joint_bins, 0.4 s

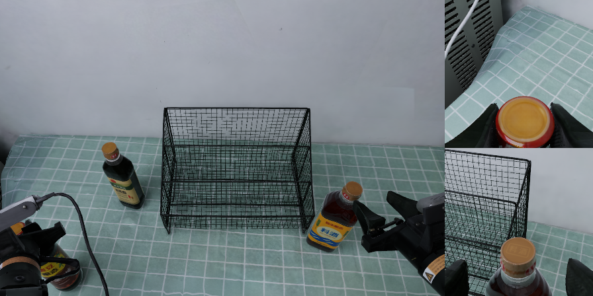R joints 22 45 -36 -20 17 20, 275 -198 295, 87 29 -39, 31 -95 0, 62. L joints 21 44 -29 30 25 -38, 219 437 240, 66 54 -52, 62 -78 -2, 29. Camera 4 59 794, 61 3 -79, 4 -100 0

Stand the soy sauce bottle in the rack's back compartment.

128 128 128 128 128 128 160 135 136 69 87 170 177 0
